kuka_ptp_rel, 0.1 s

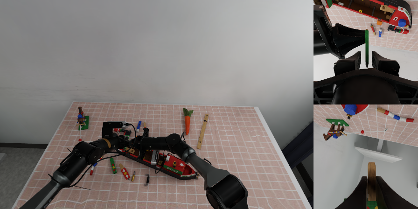R joints 33 111 -83 79 39 65, 372 99 207, 23 88 -41, -96 13 -26, 8. L joints -23 78 -68 -2 36 -18, 360 124 264, 67 -31 -67, 20 95 -24, 22. Camera -43 -37 890, 70 2 -71, 3 -100 0

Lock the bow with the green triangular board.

R: GRIP(0.0)
L: PTP_REL {A1 0.08, A2 -0.05, A3 0.06, A4 -0.11, A5 -0.03, A6 0.15}
L: GRIP(21.8)
